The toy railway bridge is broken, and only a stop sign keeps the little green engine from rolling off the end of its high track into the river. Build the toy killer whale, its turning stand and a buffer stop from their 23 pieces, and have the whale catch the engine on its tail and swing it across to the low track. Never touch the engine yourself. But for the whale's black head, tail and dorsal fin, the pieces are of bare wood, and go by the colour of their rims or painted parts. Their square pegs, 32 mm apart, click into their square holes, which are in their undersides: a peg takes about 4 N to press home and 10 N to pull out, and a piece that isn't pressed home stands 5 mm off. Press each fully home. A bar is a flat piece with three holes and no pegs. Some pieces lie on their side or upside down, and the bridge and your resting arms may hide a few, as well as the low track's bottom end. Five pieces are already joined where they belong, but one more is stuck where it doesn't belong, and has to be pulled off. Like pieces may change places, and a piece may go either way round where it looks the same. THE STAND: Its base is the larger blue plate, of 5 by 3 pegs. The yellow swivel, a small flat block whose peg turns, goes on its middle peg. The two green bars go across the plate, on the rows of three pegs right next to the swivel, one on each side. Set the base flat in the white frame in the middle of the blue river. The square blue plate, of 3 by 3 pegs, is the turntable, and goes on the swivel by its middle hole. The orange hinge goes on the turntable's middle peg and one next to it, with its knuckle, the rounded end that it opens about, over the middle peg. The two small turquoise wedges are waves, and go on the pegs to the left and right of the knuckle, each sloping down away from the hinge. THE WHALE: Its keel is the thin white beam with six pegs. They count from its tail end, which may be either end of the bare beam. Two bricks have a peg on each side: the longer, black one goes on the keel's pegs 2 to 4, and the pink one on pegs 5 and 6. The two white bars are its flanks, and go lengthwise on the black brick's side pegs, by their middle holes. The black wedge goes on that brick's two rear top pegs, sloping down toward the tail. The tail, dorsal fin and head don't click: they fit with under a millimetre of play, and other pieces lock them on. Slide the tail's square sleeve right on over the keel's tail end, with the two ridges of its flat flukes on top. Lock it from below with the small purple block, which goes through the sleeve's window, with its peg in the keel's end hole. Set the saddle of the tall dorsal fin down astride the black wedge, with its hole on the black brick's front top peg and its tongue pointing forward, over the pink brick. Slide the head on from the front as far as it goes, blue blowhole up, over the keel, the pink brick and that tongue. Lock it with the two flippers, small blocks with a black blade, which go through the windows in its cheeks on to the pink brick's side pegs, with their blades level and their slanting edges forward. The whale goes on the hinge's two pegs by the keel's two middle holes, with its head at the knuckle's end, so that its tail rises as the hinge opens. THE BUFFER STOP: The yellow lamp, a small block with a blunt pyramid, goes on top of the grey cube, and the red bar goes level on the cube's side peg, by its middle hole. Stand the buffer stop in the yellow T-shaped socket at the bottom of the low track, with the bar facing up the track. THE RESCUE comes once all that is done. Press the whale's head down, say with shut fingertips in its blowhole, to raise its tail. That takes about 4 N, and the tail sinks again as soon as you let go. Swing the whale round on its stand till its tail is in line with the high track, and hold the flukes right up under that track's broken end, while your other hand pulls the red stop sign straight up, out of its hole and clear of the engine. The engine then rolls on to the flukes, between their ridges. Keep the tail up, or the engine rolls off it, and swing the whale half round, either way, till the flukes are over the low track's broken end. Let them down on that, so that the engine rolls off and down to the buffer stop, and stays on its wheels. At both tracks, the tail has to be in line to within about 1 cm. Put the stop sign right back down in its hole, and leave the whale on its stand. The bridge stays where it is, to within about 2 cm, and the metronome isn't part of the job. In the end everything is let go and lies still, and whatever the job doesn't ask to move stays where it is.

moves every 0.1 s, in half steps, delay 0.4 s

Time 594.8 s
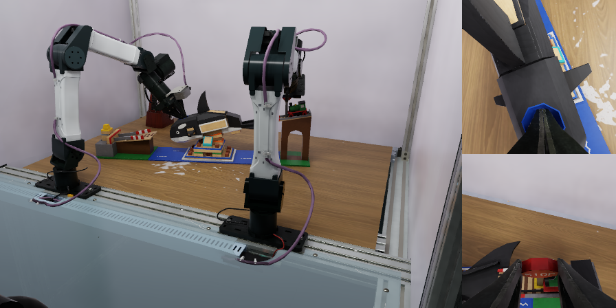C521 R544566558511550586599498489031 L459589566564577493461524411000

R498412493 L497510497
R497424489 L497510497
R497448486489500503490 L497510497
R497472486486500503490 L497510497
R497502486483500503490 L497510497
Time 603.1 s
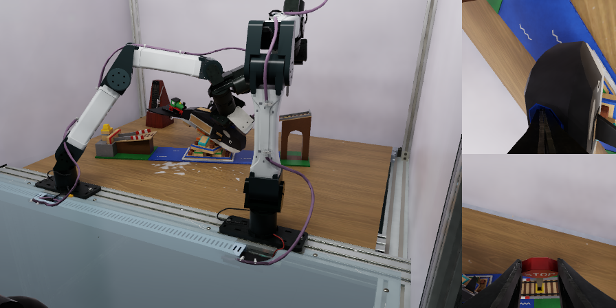C521 R544540558511549587599498489031 L501592553520577560435556449000

L492482543506488497500
L492482540506490497500
L491482538504490499500
L491482535504490499500
L491482535504490499500
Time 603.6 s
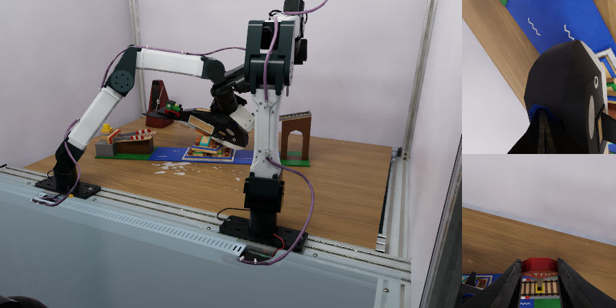C521 R544540558511549587599498489031 L502591556520576562436558449000

L489482531504490499500
L486482526503492500500
L488482524503492500500
L486482523503492500500
L488480524504492499500
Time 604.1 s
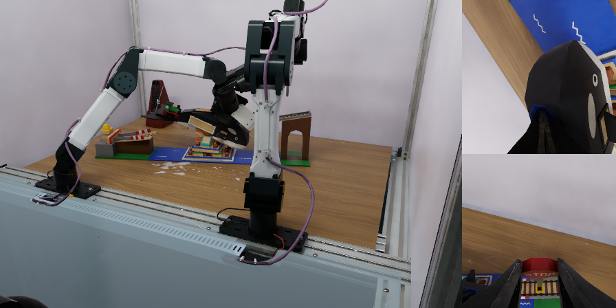C521 R544540558511549587599498489031 L503591559520575563438559448000

L488482521503492497500
L489486517503494497500
L492490509
L493494502
L493496499
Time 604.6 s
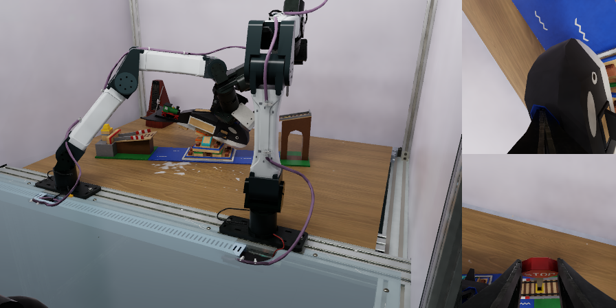C521 R544540558511549587599498489031 L503590560519575563438559448000

L494496497
L494496497
L494496497
L494498497
L496498499
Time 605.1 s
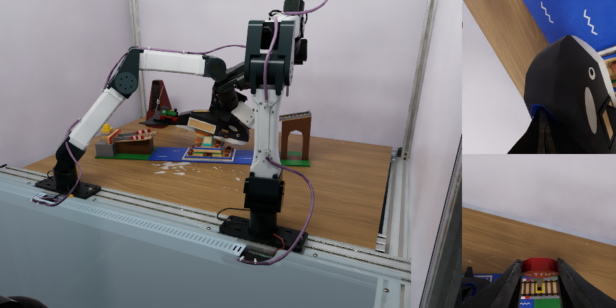C521 R544540558511549587599498489031 L502590562518574565440561447000

hold
hold
hold
hold
hold
L499500499
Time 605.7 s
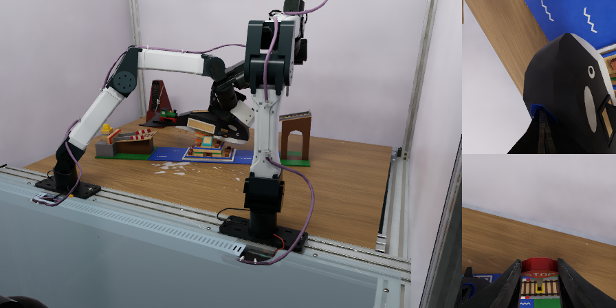C521 R544540558511549587599498489031 L502589562518574565441561447000

L497498500
L497498500
L496496501
L494494503
L493494502
L490494502
L493496499
L496498499
hold
L500504497
L500504497
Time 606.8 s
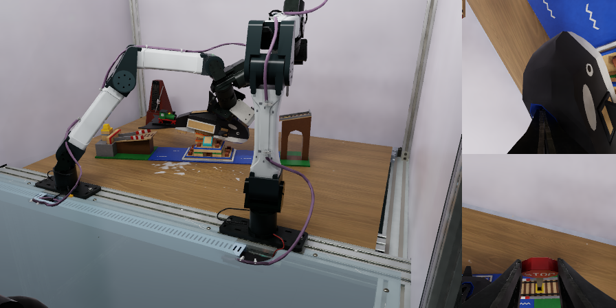C521 R544540558511549587599498489031 L501588563518574565441561447000

L500504497
L500504497
L500504497
L500504497
L500502497
L500504497
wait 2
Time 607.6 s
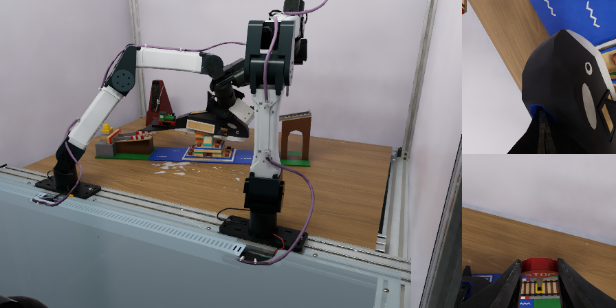C521 R544540558511549587599498489031 L500587563518574565441561447000

L500502497
L499502499
L499500499
L497498500
L497496500
L494496500
L494494500
L494492500
L493492502
L493492502
L492490503
L492490503
L490488502
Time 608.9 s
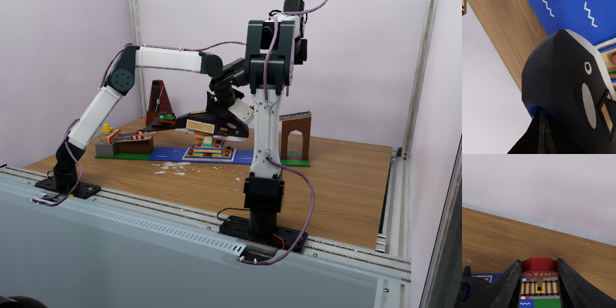C521 R544540558511549587599498489031 L500587563519574564441561447000

L490488502
L490488502
L492490503
L492490503
L493490502
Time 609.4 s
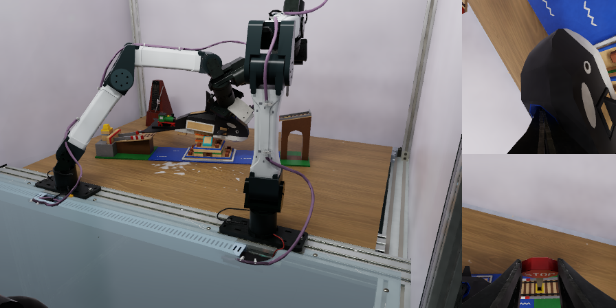C521 R544540558511549587599498489031 L500587563519574564441561447000

L493492502
L494492503
L496492501
L496494501
L497494503
